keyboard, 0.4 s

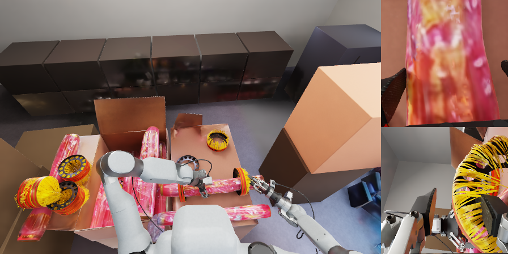R 345 994 457, -78 -7 62, -2 100 10, 46. L 121 1092 435, 48 87 11, 9 7 -99, 95. Camera 1901, 1 76 65, 100 -1 0

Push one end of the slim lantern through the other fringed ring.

R> d44 f4 s48 i5 q7 l10 z10 L> a30 r46 s2 x2
